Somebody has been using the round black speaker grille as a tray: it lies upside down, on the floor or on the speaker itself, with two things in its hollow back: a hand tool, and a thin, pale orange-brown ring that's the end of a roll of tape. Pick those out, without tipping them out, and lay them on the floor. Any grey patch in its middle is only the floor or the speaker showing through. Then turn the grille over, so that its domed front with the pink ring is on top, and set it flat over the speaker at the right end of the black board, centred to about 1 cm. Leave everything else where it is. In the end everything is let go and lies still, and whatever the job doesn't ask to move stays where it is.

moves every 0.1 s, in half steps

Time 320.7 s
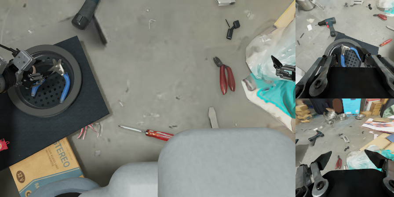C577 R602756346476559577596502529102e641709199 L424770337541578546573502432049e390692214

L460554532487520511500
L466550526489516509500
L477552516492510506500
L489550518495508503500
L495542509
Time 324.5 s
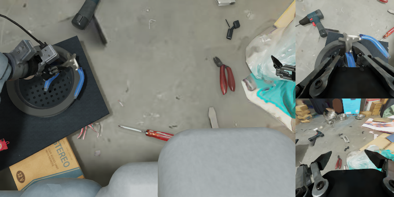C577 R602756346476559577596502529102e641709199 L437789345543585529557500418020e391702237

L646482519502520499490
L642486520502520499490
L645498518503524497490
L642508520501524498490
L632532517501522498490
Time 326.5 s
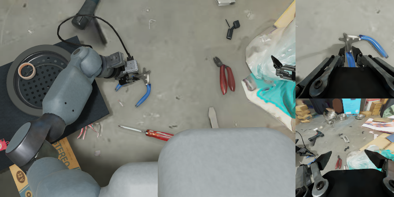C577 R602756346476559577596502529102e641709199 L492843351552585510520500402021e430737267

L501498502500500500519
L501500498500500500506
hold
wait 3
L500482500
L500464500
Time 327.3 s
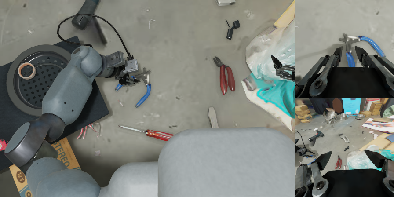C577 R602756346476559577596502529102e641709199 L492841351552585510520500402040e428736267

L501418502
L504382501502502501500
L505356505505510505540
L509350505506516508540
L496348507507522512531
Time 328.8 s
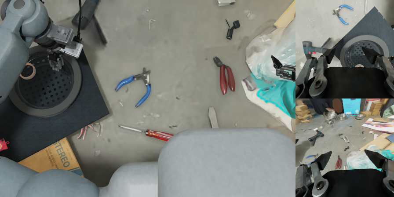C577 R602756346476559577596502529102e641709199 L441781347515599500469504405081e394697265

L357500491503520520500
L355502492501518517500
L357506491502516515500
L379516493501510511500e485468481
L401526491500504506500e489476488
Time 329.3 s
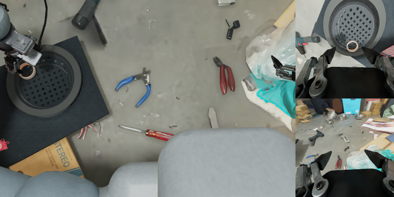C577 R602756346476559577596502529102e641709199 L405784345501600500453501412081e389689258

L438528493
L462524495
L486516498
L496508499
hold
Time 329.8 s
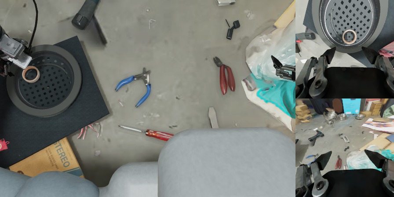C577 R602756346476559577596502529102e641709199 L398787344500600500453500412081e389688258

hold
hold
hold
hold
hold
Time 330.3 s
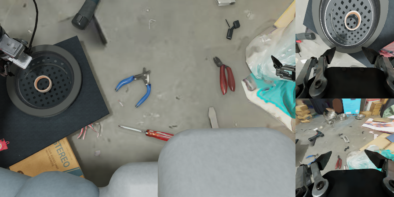C577 R602756346476559577596502529102e641709199 L398788344500600500453500412081e389689258

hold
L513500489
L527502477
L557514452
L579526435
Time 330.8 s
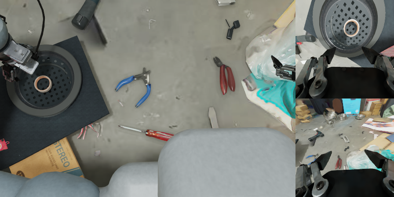C577 R602756346476559577596502529102e641709199 L403788340500600501454501411081e388687255

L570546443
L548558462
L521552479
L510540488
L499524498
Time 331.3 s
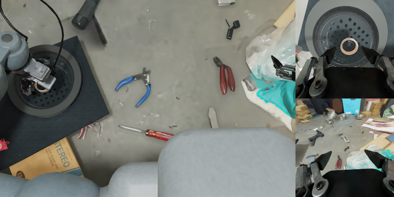C577 R602756346476559577596502529102e641709199 L414800332500600500453500412081e388689253

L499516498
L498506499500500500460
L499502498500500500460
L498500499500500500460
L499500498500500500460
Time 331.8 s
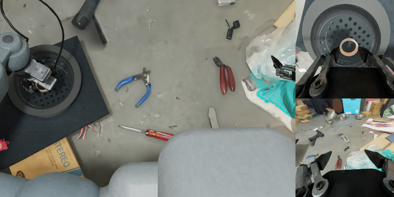C577 R602756346476559577596502529102e641709199 L414801332500600500453501412055e388690253

L499500498500500500460
L499500498500500500460
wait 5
L500492500
L502484501
L512460508
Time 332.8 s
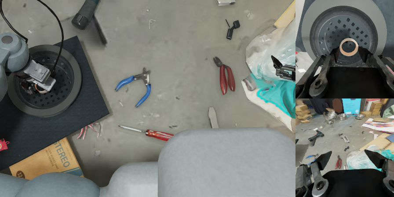C577 R602756346476559577596502529102e641709199 L414800331500600499453499412055e388690253

L522440517
L559440540
L592450555
L626466567
L629474572
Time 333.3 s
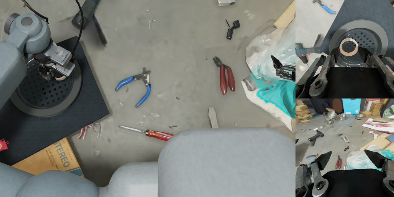C577 R602756346476559577596502529102e641709199 L433789341500600499453500412055e393694263

L631488573
L627498572
L623520566e572524599
L619536565e578518599
L598568557
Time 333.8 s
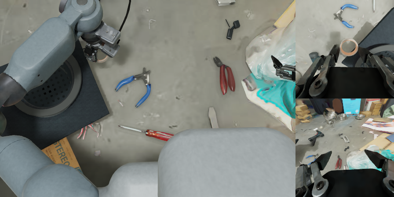C577 R602756346476559577596502529102e641709199 L465794357501600501452501412055e410704285

L583592551
L552620529
L533636516
L505640504e562542516
L498636499e561540511
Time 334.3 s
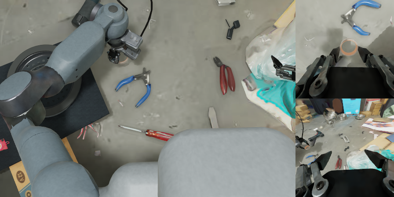C577 R602756346476559577596502529102e641709199 L477824363502600501452502412055e428715294

L488614499
L491596495
L492566500
L494546500
L493526502
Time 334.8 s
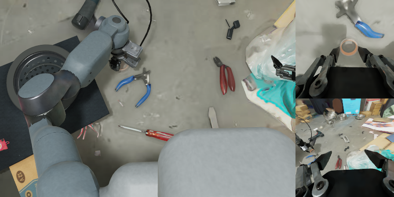C577 R602756346476559577596502529102e641709199 L476842363501600500452501412055e438722294

L496516501
L498508501499500502522
L501504502499500502522
L501500502500500500520
L499498502500500500507
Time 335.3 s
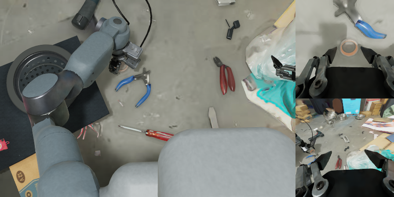C577 R602756346476559577596502529102e641709199 L476844363500600500452500412075e439722295

hold
hold
L501498502
L501498502
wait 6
L499480502
L499462502
L501420504504498499500
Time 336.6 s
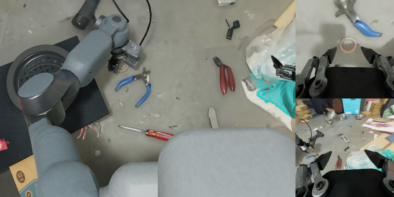C577 R602756346476559577596502529102e641709199 L475839363499600500453499412076e435720294

L505390504507496498500
L511368505516492494464
L515362504524488494464
L507362490528484496473
L507362483531484494491
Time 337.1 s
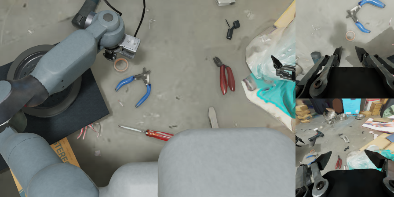C577 R602756346476559577596502529102e641709199 L473807363499599517466516407041e415711285

L493376465533484495500
L483390449533482495500e424482408
L477418435528484496500e435490400
L477438433524486494500
L478464440520490495500
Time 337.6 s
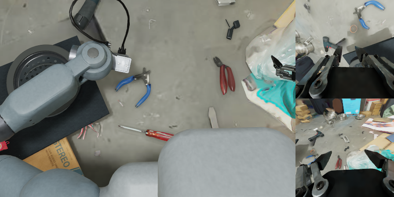C577 R602756346476559577596502529102e641709199 L466785352497591542481541411041e399706264

L481478451515492498500
L479488448514490496500e506562383
L474490445516488494500
L470496437516486496500
L468498439515486498500e516528369
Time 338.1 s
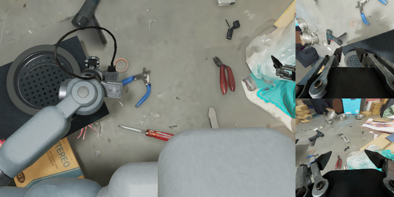C577 R602756346476559577596502529102e641709199 L458781341493583555491555417041e399715236

L469502435516486496500
L462502435518486497500
L458504428518486497500
L455506425518486497500
L450510419518484497500e553468344
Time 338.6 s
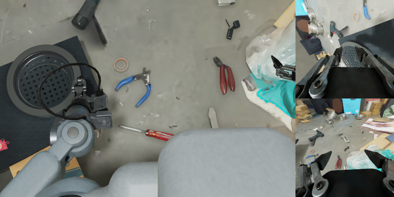C577 R602756346476559577596502529102e641709199 L448781327488572569502569428041e405712203

L449510415517484499500e578468337
L443512409517482499500
L438512410520482497500
L432522402517484499500e601436373
L423532397515484500500e606438391
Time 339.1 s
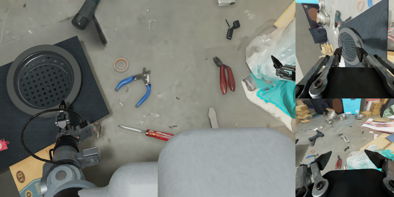C577 R602756346476559577596502529102e641709199 L435782307480558579513582444041e424702170

L427548419511486499500
L439560443504490499500
L463552477
L481542495
L496518507
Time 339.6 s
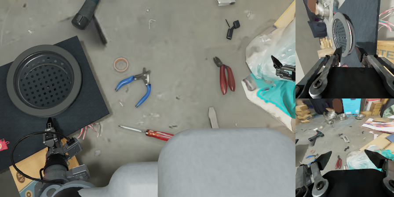C577 R602756346476559577596502529102e641709199 L425793298476555580516584448041e433700164

L499508502
hold
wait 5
L496506513
L493514525
L489524540
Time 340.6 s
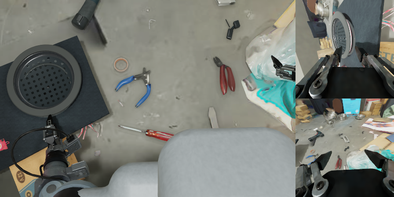C577 R602756346476559577596502529102e641709199 L424795302476555580516584448041e432704166

L486532548
L485528546501500502490
L487524538501500502490
L492518523500500500479
L494512515500500500484
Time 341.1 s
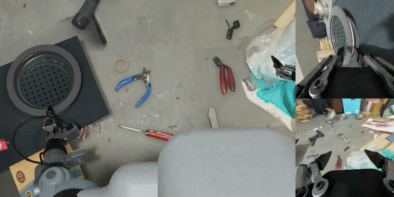C577 R602756346476559577596502529102e641709199 L421801310476554581516584448024e430712173

L498500508498500499489
L498488506
L497466510
L494450513
L490416528498500499500
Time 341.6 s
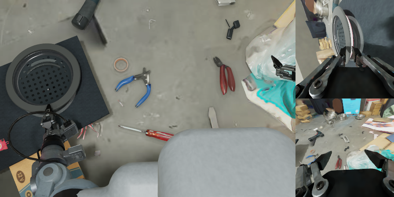C577 R602756346476559577596502529102e641709199 L421795312476556579517583446018e427711174

L489390540496500499500
L485372560492502498500
L485376567487502496500
L484388572488502499483e452520559
L487406569490502497483e462532566
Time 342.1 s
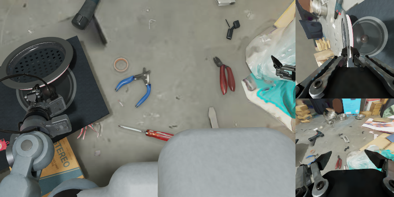C577 R602756346476559577596502529102e641709199 L417772324479568571520574435005e415709183

L488436551494500498490
L488456534496500499500
L496484513e500516515
L496490507e510516503
hold
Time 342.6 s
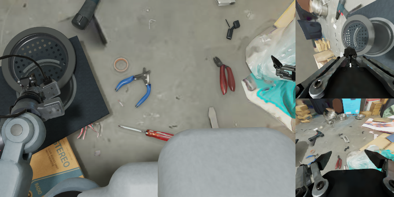C577 R602756346476559577596502529102e641709199 L416765330480570569521572433000e412713189

hold
hold
L499510487501500502540
L502522478503502503540
L510550451508504502533e567498425
L508566434514504502513e587486406
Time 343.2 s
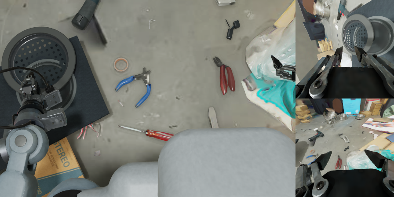C577 R602756346476559577596502529102e641709199 L416767328479565573517576437038e418713183

L508588421514502502500
L504592426513502504500
L505600445510502503500
L499600466506502502500
L497572489
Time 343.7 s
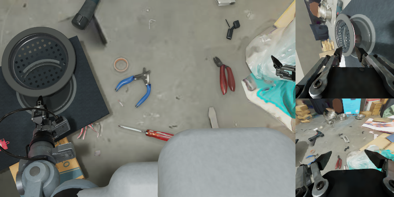C577 R602756346476559577596502529102e641709199 L418789314480555581513584447039e433711170

L496548501
L498518508
L499506502
L500500500
hold
L497508512
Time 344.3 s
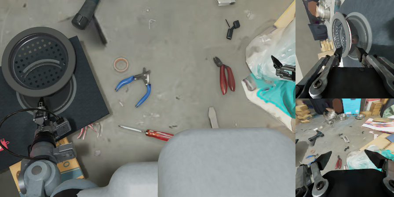C577 R602756346476559577596502529102e641709199 L417793315480555581513584447039e433714172

L493516523
L491526539
L489532547
L489528545500500500491
L490524537500500500491
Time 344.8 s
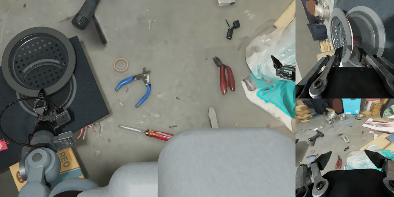C577 R602756346476559577596502529102e641709199 L415799324480555581514584447035e432721180

L493518523500500500479
L496514513500500500484
L498508506499500502484
L499500504499502502492
L499498502500500500494
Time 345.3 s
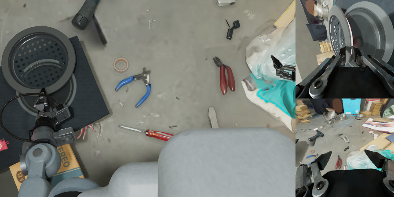C577 R602756346476559577596502529102e641709199 L414801327480555581513584447018e431724182

L500498500500500500494
L500500500500500500494
L501500490500500500504
L503500482
L510500457
L516500438
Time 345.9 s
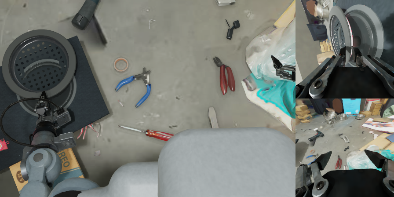C577 R602756346476559577596502529102e641709199 L416801322480554582513584447018e433721179

L519502420
L518502414
L518504414
L519504420
L514504444
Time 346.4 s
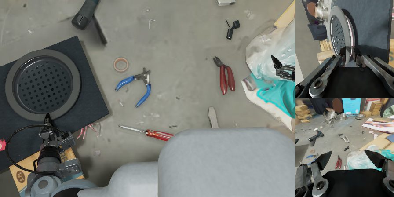C577 R602756346476559577596502529102e641709199 L420801304480554582513584447018e438710167

L509504461
L504502480
L501504490
L499502496
L499502496
L499502496
L499502496
L499502496
L499502496
L501502498
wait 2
L500496500500500500509
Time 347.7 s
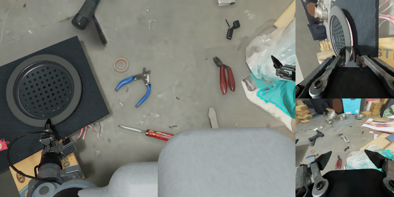C577 R602756346476559577596502529102e641709199 L421801301480554581513584447018e439707165

L500490500
L498468508
L495448517
L492410537500500500500
L490384549496500499500
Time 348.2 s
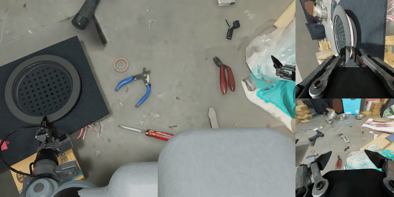C577 R602756346476559577596502529102e641709199 L419791303480558579515581444018e435704165

L489368568492502498500
L489372574488504497500
L489388574490504499490
L490404572492502500490
L493436554494502498486
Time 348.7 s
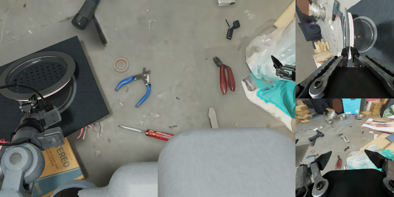C577 R602756346476559577596502529102e641709199 L417769316483570570517572433010e421703173

L494452542500502500491
L495474524501500502491
L499482516503500503491
L503486511
L504488509
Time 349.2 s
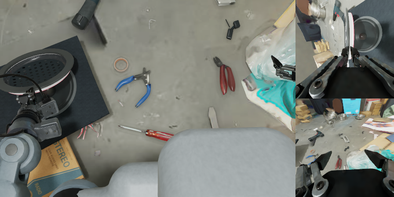C577 R602756346476559577596502529102e641709199 L416766319483571569517571432010e417705177

L502488509
L499488510
L499488510
L500488508
L500488508
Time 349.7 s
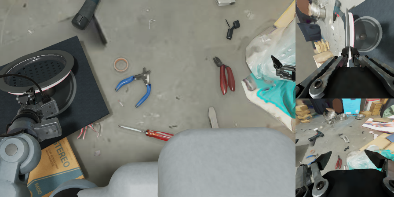C577 R602756346476559577596502529102e641709199 L416766319483571569517571432010e417705177

L500488508
L502488509
L502490509
L500492508
L500492508
L500492506
L500492506
L500492506
L500492506
L500492506
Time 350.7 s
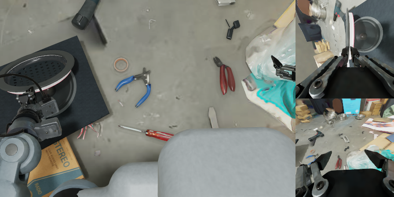C577 R602756346476559577596502529102e641709199 L416765319483570569517571432010e417705178

L498494506
L499496504
hold
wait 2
L503492490505500497491
L507488477508500494492
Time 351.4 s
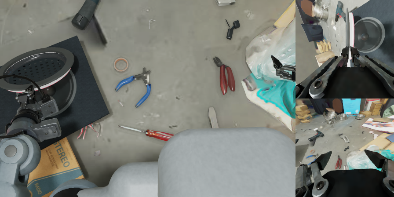C577 R602756346476559577596502529102e641709199 L416763319484568572517574434010e421703174

L513478441514500487491
L517466418522500481492
L517460395518496472491
L516460386513496468491
L512458391504496466491
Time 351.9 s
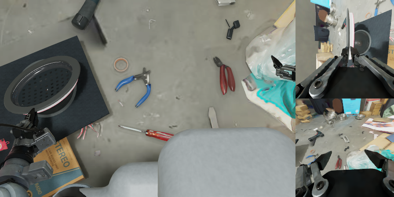C577 R602756346476559577596502529102e641709199 L422754298498558582535577447010e446685154

L511464397494496463491e538356467
L509468411485496465491e509358484
L508476415479494465492
L506478427476490466492
L502480434474486468491
